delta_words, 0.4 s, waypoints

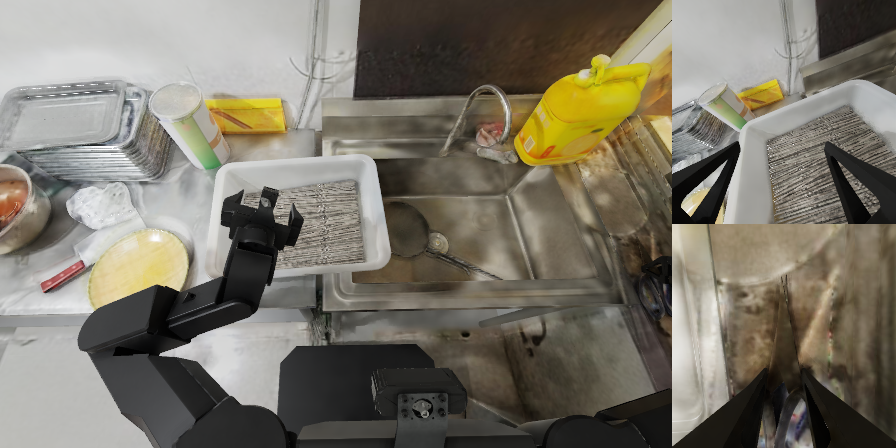R 838 729 219, 1 95 32, 100 0 -4, 39. L -137 513 293, -1 35 94, 94 32 -12, 99. Camera 750, 1 90 43, 100 -1 0

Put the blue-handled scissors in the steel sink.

R left 17 up 23 away 28 tipnear 1 close 39
